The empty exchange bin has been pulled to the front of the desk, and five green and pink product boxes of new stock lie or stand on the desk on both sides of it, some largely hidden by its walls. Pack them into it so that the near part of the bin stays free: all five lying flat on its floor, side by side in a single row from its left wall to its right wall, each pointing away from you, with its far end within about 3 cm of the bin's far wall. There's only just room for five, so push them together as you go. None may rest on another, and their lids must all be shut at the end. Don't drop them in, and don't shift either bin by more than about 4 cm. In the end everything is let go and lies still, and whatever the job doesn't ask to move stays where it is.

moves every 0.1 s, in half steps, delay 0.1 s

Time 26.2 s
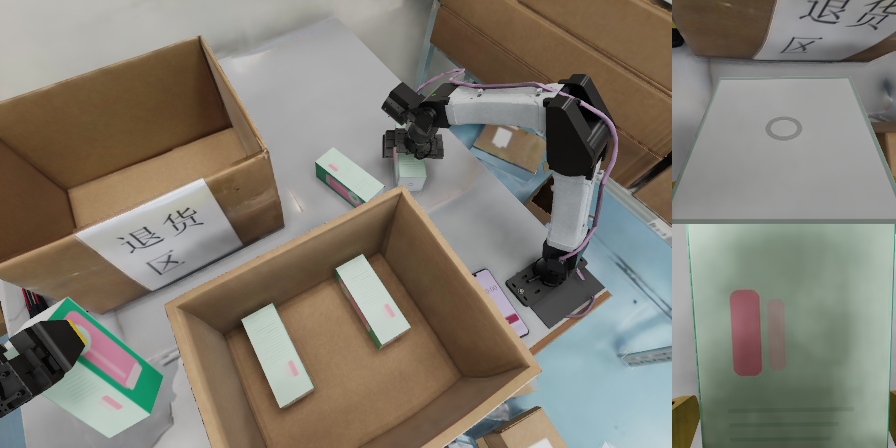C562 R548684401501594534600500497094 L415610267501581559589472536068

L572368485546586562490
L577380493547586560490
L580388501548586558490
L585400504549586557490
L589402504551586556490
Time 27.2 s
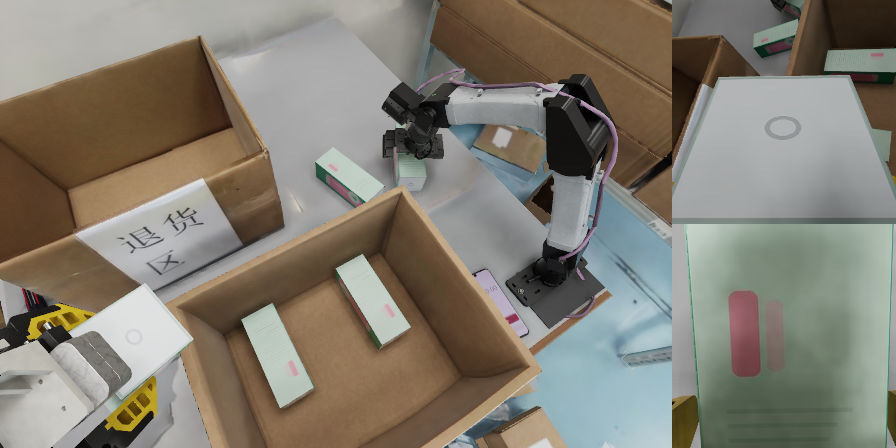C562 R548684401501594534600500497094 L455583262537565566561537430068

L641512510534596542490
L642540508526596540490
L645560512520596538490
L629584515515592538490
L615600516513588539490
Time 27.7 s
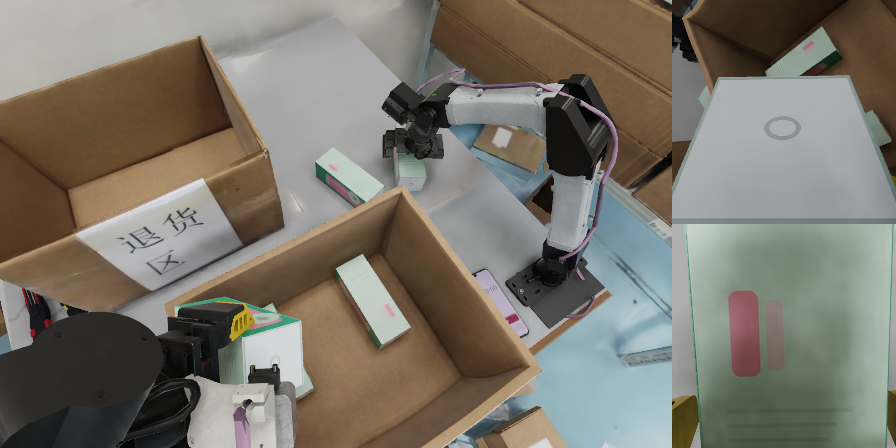C562 R548684401501594534600500497094 L481598263545579542499548412068

L590616520512580544490
L576622528514574544490
L555630537517568548490
L540634547519562552490
L525624550525552553490
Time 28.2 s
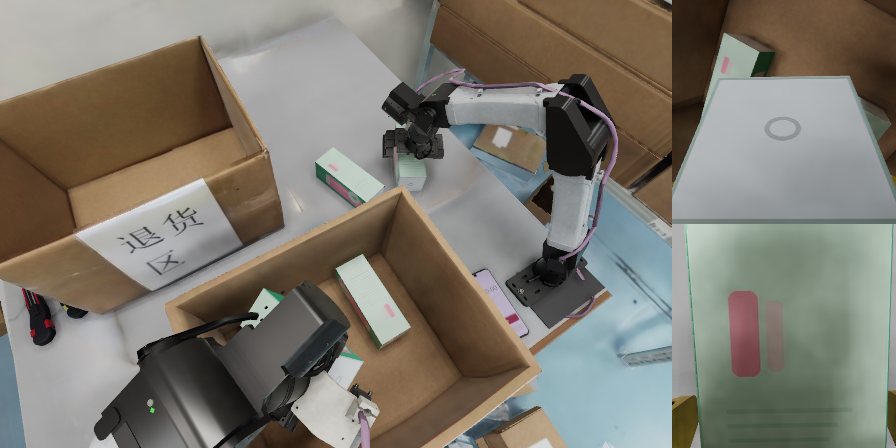C562 R548684401501594534600500497094 L494628264527595518444530423068

L515612552529546555490
L509590546532540550490
L506570542533534544490
L501548539532526534490
L500532537530520528490
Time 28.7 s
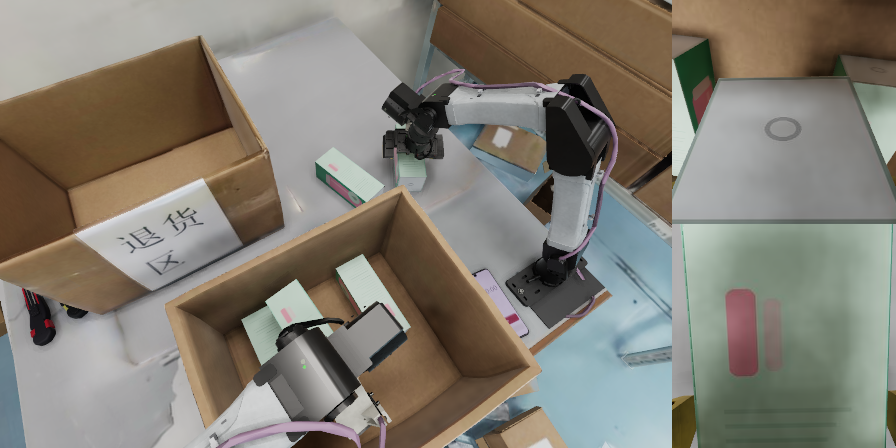C562 R548684400501594534600500497094 L496653268497598522419510443068

L500512532524514518490
L501498528519508511490
L499492522514506503490
L496488519512504502490
L498488515511504501490
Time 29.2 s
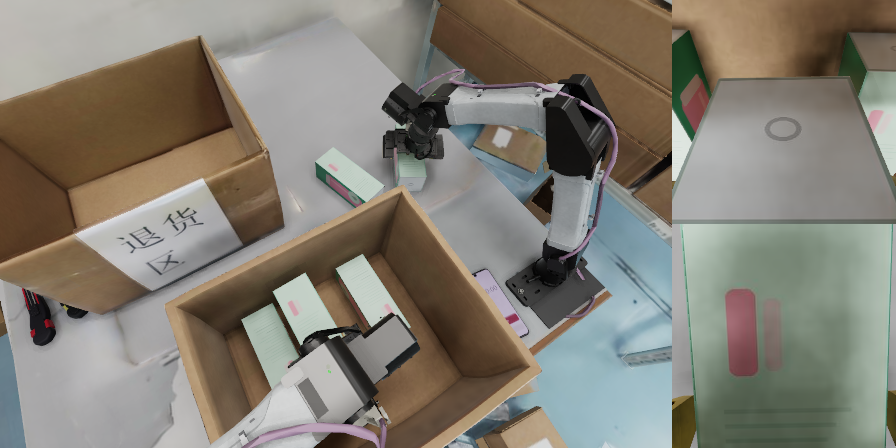C562 R549684400501594534600500497094 L497657271490595529414507449068

L497488514511502501490
L496488511509502500490
L496490507
L498490503
L499486502
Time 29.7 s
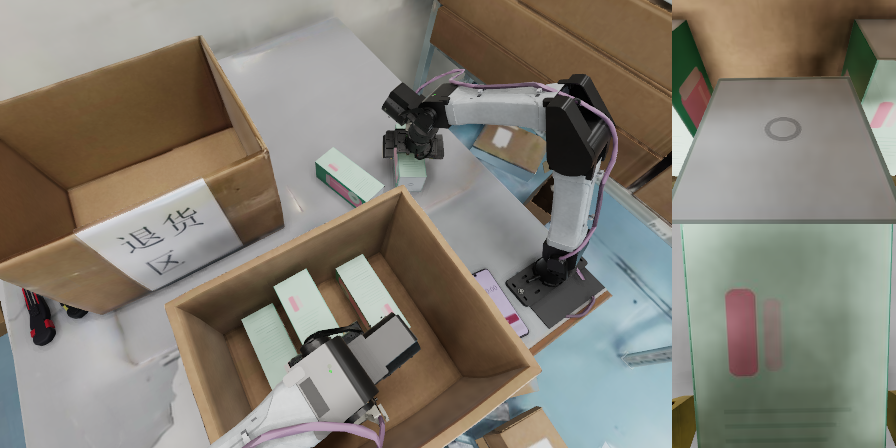C562 R549684400501594534600500497094 L497657272489594533414507450068

L500486500
L498486499
L498486499
L498488499
L498492499
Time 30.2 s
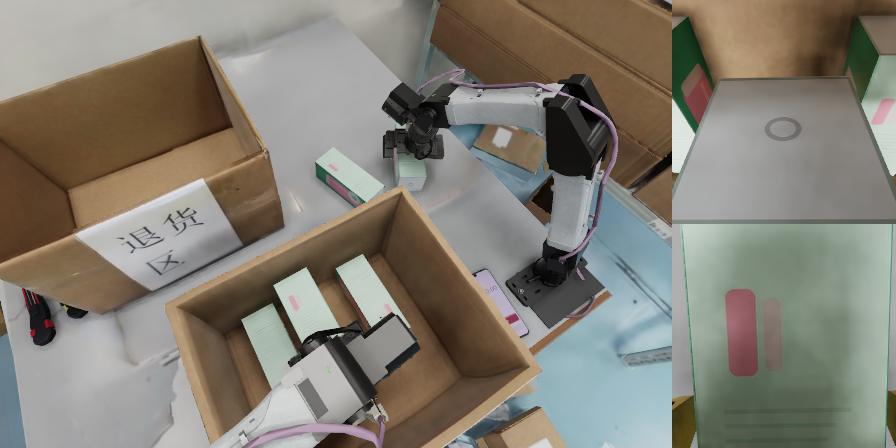C562 R549684400501594534600500497094 L497656273490594534413508451068

hold
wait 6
L503524499495500504490
L503544499493500508490
L502566501491500511490
L502586501490500515490
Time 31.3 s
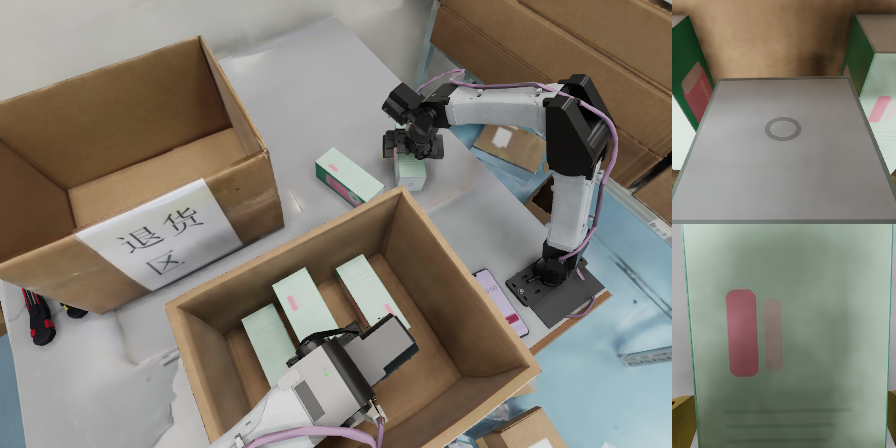C562 R548684401501594534600500497094 L496657272489594533413508451068

L493582496492500514490
L484574491493500512490
L462554479495500509490
L445528472
L433504465
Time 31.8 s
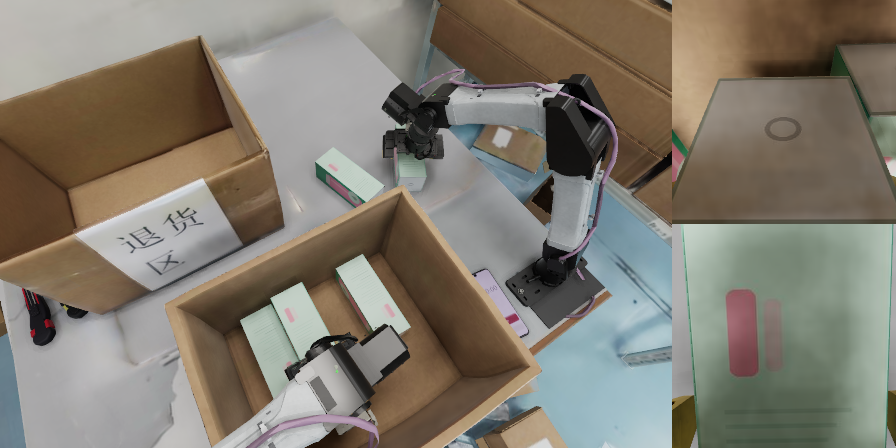C562 R548684401501594534600500497094 L492670269482594529413499451068

L427492462
L440496469
L450506479
L469508490
L473510494497496505490
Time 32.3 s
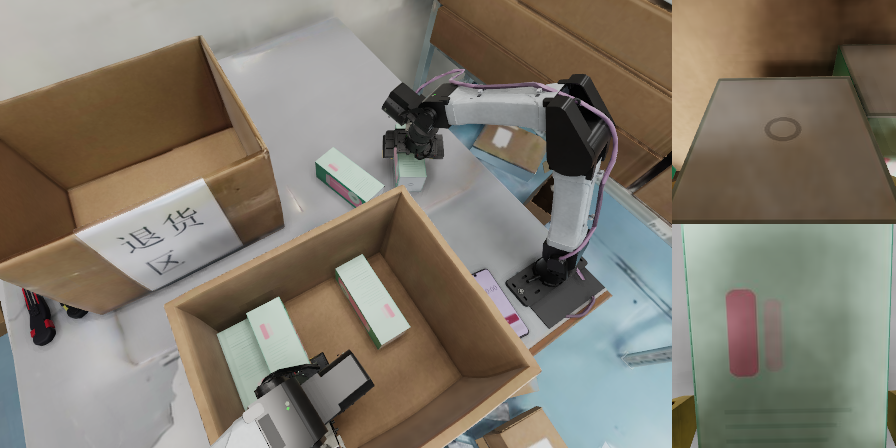C562 R548684401501594534600500497094 L482669263487594532412504452068

L493514505494496510490
L510516515494496510490
L533520527494496510490
L552526538495496509490
L546540532496496507490
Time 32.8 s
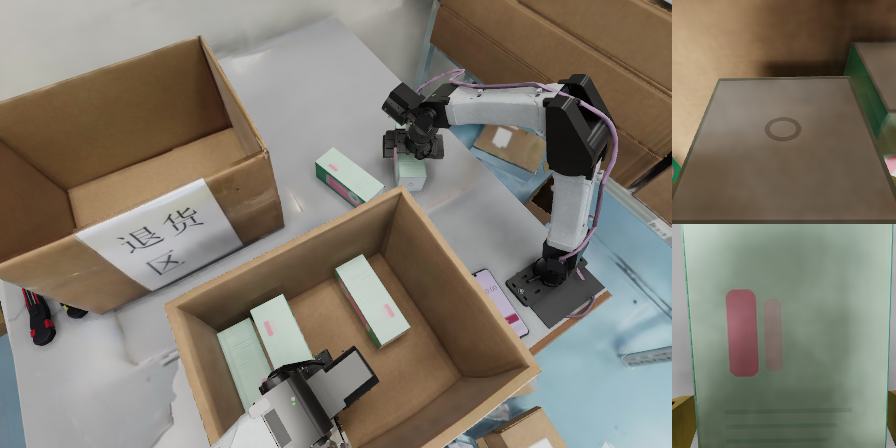C562 R548684401501594534600500497094 L485669265487594532412503452068

L530552521496496507490
L510554508496496507490
L506552506497496505490
L504542505
L501538503497496505490
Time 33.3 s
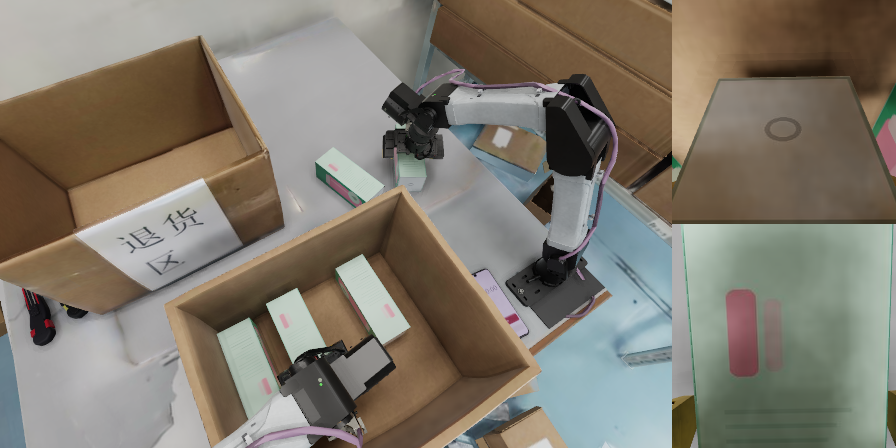C562 R548684401501594534600500497094 L490674268486594531412503452068

L499534502497496505490
L499532502497496505490
L497528501497496505490
L497516498
L498504499
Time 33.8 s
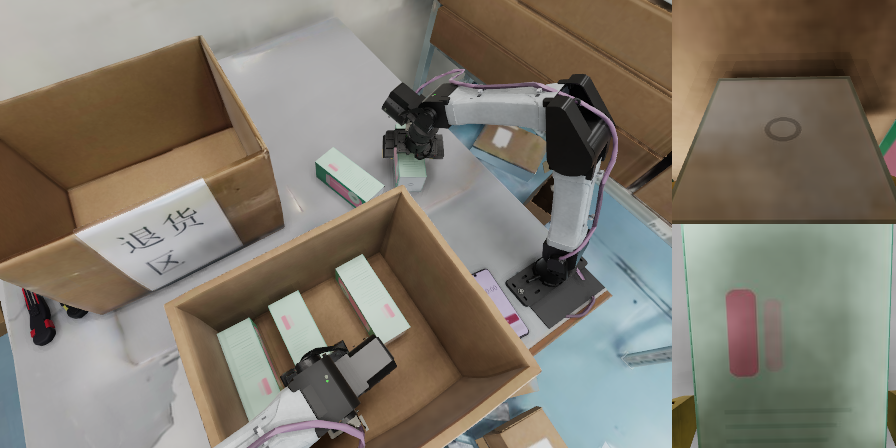C562 R548684401501594534600500497094 L491678268484594530413501451068

hold
hold
hold
R500500500500500500460 L498498499499500502516
R500500500500500500460 L498498499499500502516
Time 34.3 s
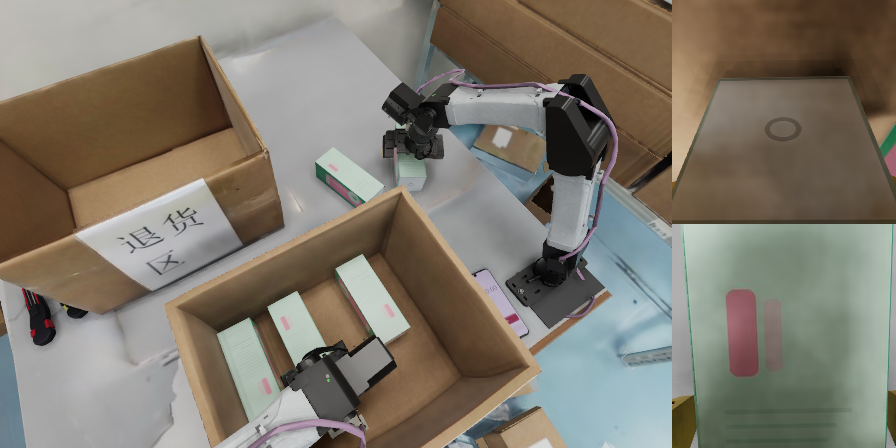C562 R548684401501594534600500497084 L490679269483594530413501450068

R500500500500500500460 L498498499499502502515
R500498500500500500460 L503500495
R500500500500500500460 L504500493495502497500
R500500500500500500460 L504500493495502497500
L502488492497502494500
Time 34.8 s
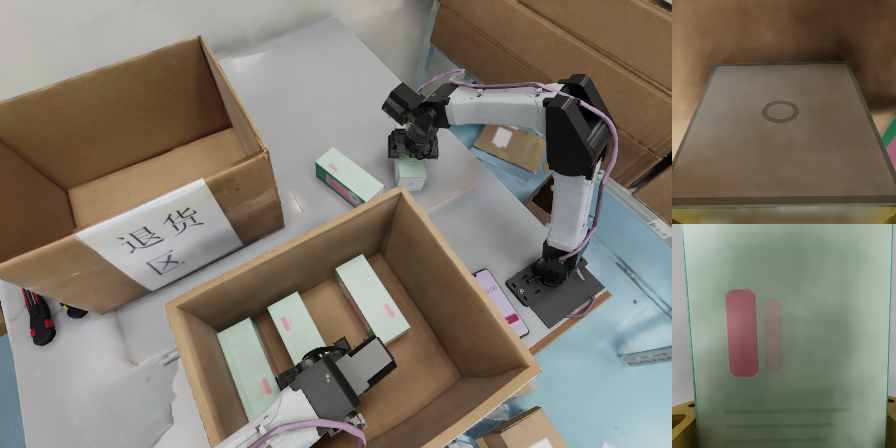C562 R548684401501594534600500497067 L490678269482593532413500450082

L500476491499502493500
R499476497503500504490 L501458494502502488500
R497454494507498508490 L501440494506502485500
R497418477507494513490 L504428497510500483500
R496384461506492517490 L504426500511500481500
R496346441505486524490 L503412506512498479500
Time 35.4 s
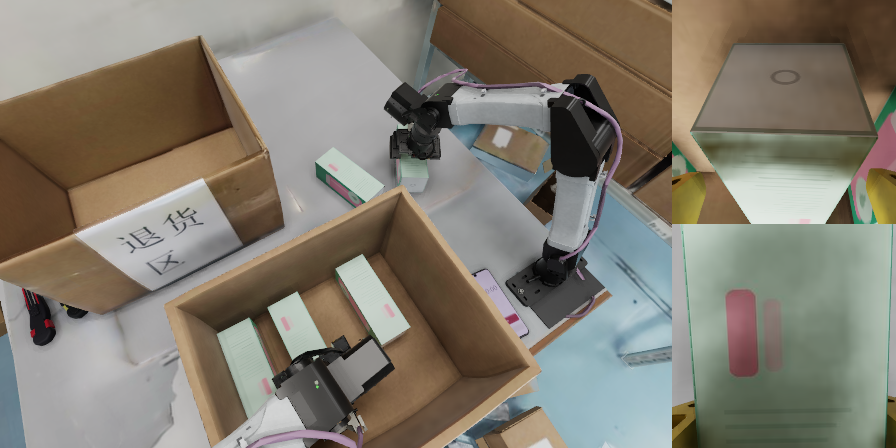C562 R550681399500594534600500497067 L490671269487593534413506450082

R494330421504482525490 L499396513514496476500
R496330400498476524490 L489364519518492471500
R499334390495474522490 L476344523521488470500
R500334385494472524490 L463330525522484469500
R503334380494472527490 L455326523523482467500
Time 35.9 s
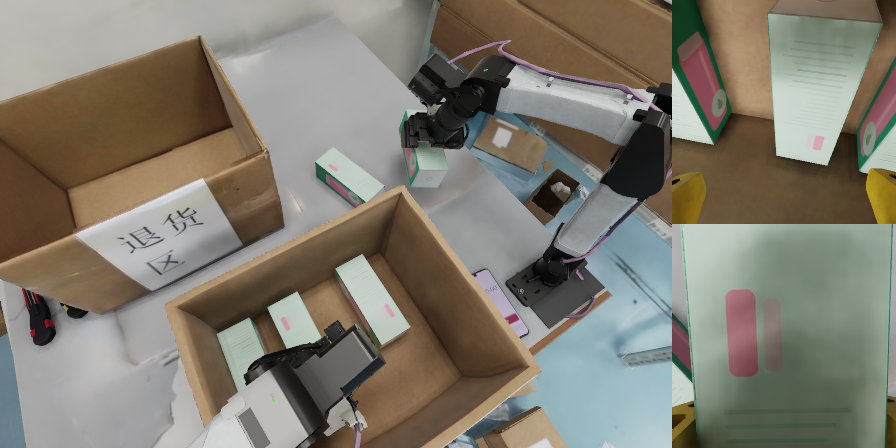C562 R550654383485593532599513507067 L490649273500590544417524449082

R504338374493470528490 L440334517522480469500
R507342369493470528490 L429338513522478469500
R502350364492472530490 L406356500519476470500
R501356359491472532490 L391372490517476469500
R494366355491474532490 L372406475511474472500
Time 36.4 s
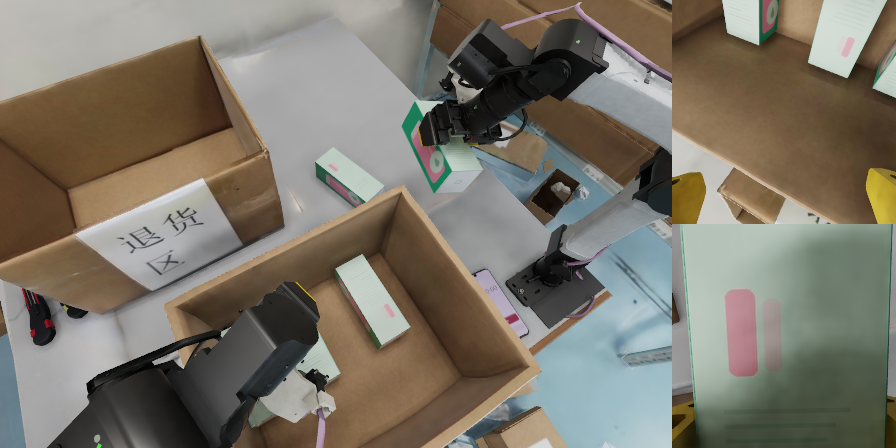C562 R549626360466591524593528525067 L477617277510581558432547445082

R489372352490476534490 L365426466511474472500
R477386348489478533490 L371454460507474474500
R465398348487482532490 L383478460504478480500
R451422349487486527490 L406492468504482481500
R435444354489492524490 L422498475503484483500
